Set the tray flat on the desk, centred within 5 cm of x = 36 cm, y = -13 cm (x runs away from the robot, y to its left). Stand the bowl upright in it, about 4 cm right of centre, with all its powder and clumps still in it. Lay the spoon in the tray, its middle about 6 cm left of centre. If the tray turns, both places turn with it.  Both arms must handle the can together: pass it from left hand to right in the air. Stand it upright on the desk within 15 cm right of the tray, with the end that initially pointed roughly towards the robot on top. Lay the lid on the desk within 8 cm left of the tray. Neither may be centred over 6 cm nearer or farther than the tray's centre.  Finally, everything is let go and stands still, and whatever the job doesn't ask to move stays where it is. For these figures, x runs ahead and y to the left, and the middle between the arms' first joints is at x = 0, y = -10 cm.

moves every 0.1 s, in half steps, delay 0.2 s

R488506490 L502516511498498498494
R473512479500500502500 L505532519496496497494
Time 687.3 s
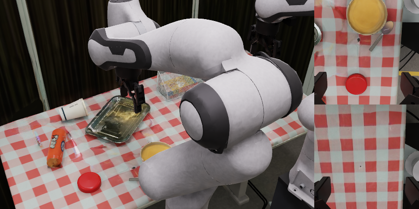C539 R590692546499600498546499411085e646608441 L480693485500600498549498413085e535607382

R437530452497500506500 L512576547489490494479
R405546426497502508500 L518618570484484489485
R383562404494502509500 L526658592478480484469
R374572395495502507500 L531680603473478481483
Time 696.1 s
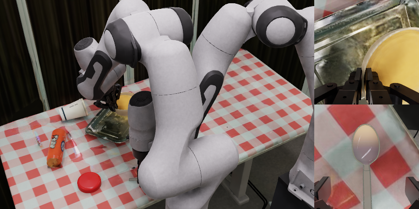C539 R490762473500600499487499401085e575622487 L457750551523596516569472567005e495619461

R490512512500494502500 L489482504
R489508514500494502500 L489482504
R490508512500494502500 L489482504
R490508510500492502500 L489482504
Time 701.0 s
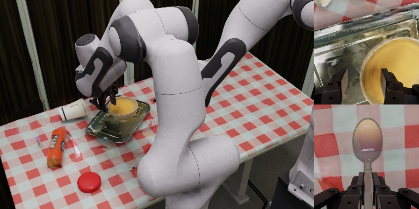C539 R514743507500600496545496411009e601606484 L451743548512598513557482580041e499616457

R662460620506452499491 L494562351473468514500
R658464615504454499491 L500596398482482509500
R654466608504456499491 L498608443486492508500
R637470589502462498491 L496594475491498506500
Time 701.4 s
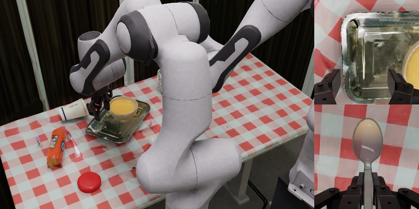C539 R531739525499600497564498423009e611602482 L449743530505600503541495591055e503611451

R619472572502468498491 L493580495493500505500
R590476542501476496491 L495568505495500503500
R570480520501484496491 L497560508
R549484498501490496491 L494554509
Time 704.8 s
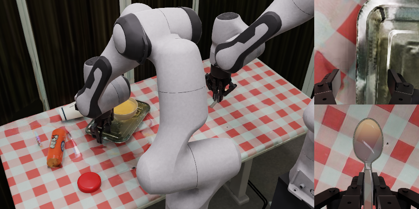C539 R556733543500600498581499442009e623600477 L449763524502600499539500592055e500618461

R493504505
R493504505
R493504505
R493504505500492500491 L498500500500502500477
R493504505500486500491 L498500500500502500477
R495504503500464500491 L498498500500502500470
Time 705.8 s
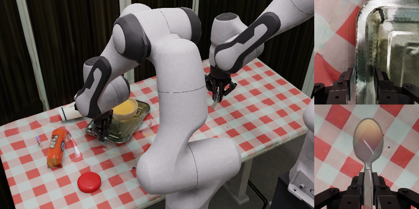C539 R556733543502600499590498456009e623600478 L448763524502600499540500592024e500618461

R494500501500442502491 L501498496500500500480
R496500501500456502491 L503484494500502500480
R496500501500466502491 L506468491500506500480
R496500501500478502491 L533462465500508500490
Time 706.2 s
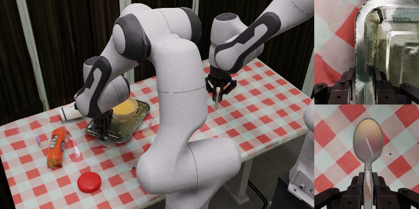C539 R556733544502600499599498484009e623600478 L448763525502600499540500592020e500618461

R496500501500486502491 L559456439498510500490
R496500501500492502491 L593460413498520500490
R496502501498494502491 L616468393498528502490
R496502501498494502491 L631476389498542502490
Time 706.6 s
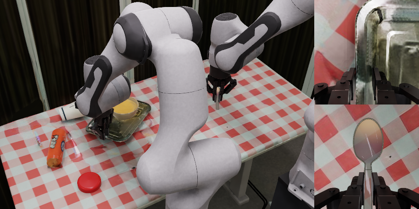C539 R556733544502600500600498493009e623600478 L450761524502600500542499591019e501616459

R496502499498494502491 L636480394496552501490
R496500499498494502491 L637482414498558502490
R496500499500494502491 L633482436498562502490
R496500499500494502491 L637484457498562502490
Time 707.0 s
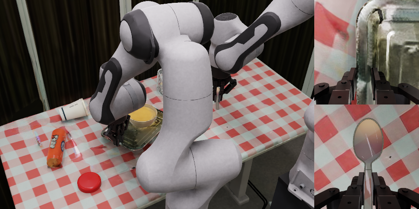C539 R556733544502600500600498493009e623600478 L466759513501600499556500583018e506610450

R496500499500494502491 L641486472498562502490
R496500499498494502491 L645486483500554502490
R496500499498494502491 L648488489500548502490
L638492490500536502490
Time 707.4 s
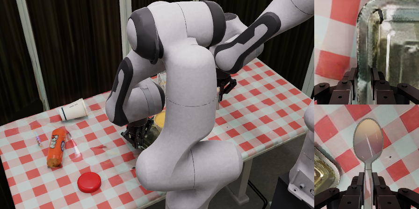C539 R556733544502600500600498494009e623600478 L484759510501600498577500564017e511607445

L626496490500526502490
L594500486500516502490
L568504482500510502490
L538510478499504504490
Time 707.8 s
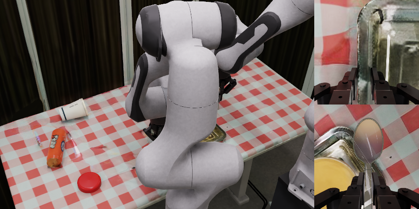C539 R556733544502600499600498495009e623600479 L504759513502600498587499549016e515606445

L520516477
L512514478499500504535
L510512477497502504535
L510510479497502504535
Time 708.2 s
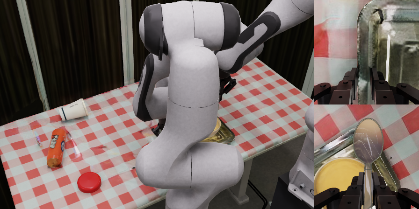C539 R555734544502600499600498496009e623600479 L510759513502600499588499547015e517606445

L510508479497500504525
L507488481499502504513
L507472483
L499426482499508504500
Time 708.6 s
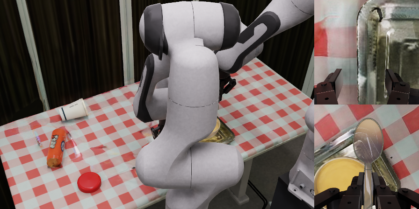C539 R555734544502600499600498496009e623600479 L510760513502600499589499546050e517606445

L491382482499512504500
L447364480500514502509
L402364481500516502509
L358400477499518504509
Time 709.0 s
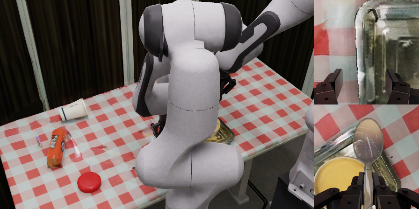C539 R555734544502600499600498496009e623600479 L510754513502600498590499543051e517604440

L332440475497518504500
L326472475495518503509
L327490480493518505508
R486500489500498498491 L332496487493520505508
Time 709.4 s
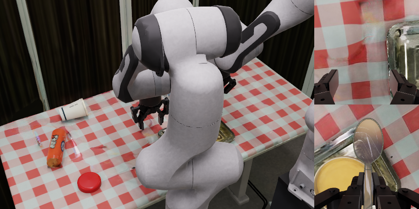C539 R555734544502600499600498496009e623600479 L491738514502600501593498536060e514601426

R471502479 L333500493493520505500
R431504451501496492491 L332504495491518503509
R397508427502494486491 L334504497492516501509
R368514408503494482491 L336504500492516501508
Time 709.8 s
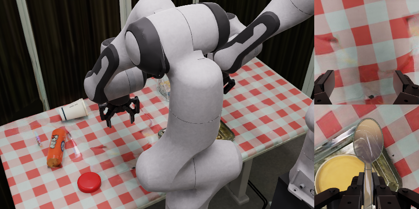C539 R553733542502600498600498498009e622600479 L464736512500600502596499527069e509602429

R353518403504494478491 L335504502492516499500
R355524412504494478491 L335504503492516499508
R361528423504494478491 L335502503492516499508
R395558449506494479491 L345510503492516499507
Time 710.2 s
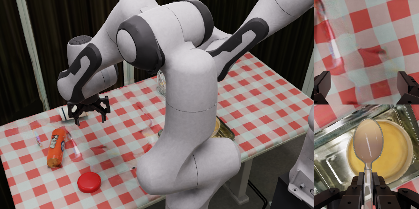C539 R535733526509600498600491503008e614602480 L438735512499600501598501519077e503605437

R428586469506494479491 L357518503492514497500
R471606493507496481491 L394540504494512497500
R501612508507496483491 L424558505494510497500
R509590518508498487491 L463558504494508497500
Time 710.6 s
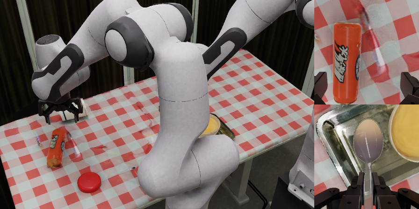C539 R520740515518598498598482509008e599606486 L415735512498600500599502511085e495611447

R505562519509500494491 L487550506496506497500
R497530520508502499491 L497528506
R491510519510502502491 L499508504
R489498518510502504491 L498494502
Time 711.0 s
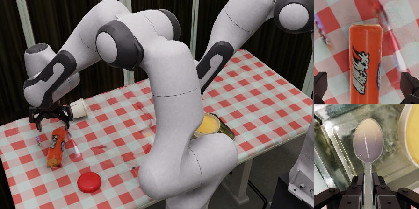C539 R522754514527596498596473512008e589612491 L408744512499600498600501507085e489617454

R491496517511502504491 L496490499
R493498515510502504491 L498490500
R495498515510502504491 L500492498
R496498513510502504491 L501494496
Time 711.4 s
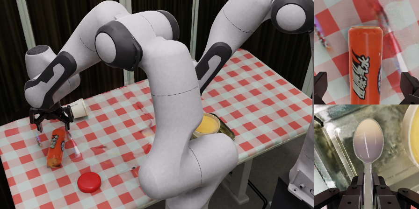C539 R521755514527596498596474512008e588613492 L408745513499600498600501506085e488618455

R496498513510502504491 L501494496
R496498513510502504491 L501494496
R496498513510502504491 L501494496
R496498513510502504491 L502494498
R498498512508502503491 L502494498
R501500508506502501491 L502494498
R503500505 L502494498
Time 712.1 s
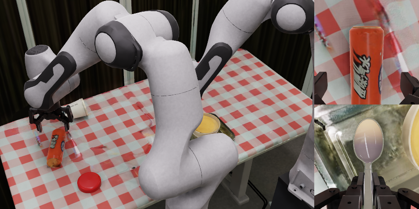C539 R521755516526597500596474511008e588613492 L408745513499600498600501506085e488618455

L502494498
L502494498
L502494498
R506508501 L503506496
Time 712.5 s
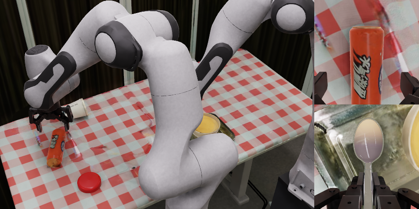C539 R521755516526597501596474510008e588613492 L408745513499600498600501506085e488618455

R508518501500498500491 L505518497
R510528502 L505548495
R510538500500496502491 L505578493
R510538500 L503596492
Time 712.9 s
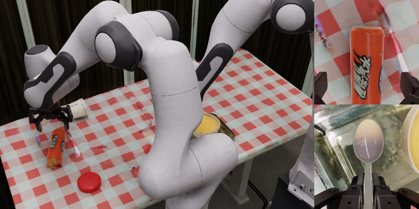C539 R521755517526597502596474510008e588613492 L408745513499600499600501507085e488619455

R508534499 L501600492
R506526499 L501580494
R504522501 L499558496
R504520501 L498532500
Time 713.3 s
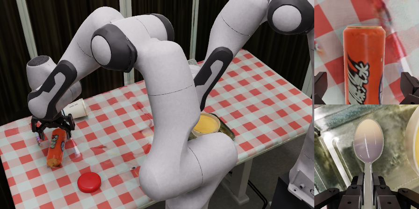C539 R522760517525597502596475511008e587614493 L408756512501600499600500507085e485622459

R504518499 L496516501
R504516499 L495508503500500502460
R502512498 L495506503500500502460
R502508498500500500514 L495506503500500502460
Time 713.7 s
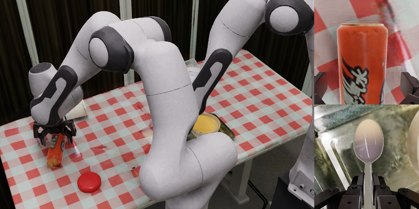C539 R523762517525597502596475512008e586615494 L409761512500600498600500507084e484625461

R502506498500500500513 L495506503500500502460
R502504498500500500513 L496506501500500502460
R502504498 L498506502500500502460
R502504498 L500488502496496499460
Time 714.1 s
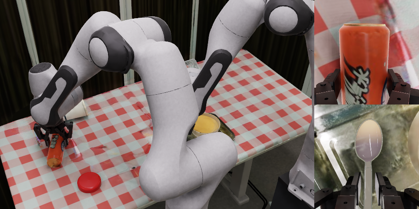C539 R523763517525597502596475512020e585615494 L409761512500600498600500507051e484625461

R502504498 L502470502494492497460
R496486497499502506500 L507420505486478489490
R492468499500504510500 L511370508478466486490
R482420499502510525500 L530330515469456482490
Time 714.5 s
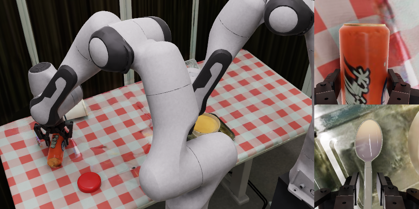C539 R523763517525597502596475512022e586615494 L409760512502600497600498508051e484624460

R478370500504516537500 L547310520463450481490
R487326514504522549512 L584336531459448481490
R505300529503524553512 L611372540456446482490
R528294548504522556524 L632420546454450484490
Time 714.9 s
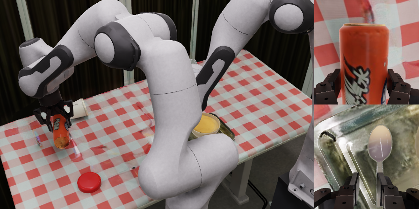C539 R517756518514599503599486506022e591612491 L415740516518598488595486529051e488621458

R541302558504518556514 L646454550454452484490
R546312563506518556526 L652470557456452482490
R545320565506518556514 L653476563459450481490
R542328564507518554525 L651478565461450481490
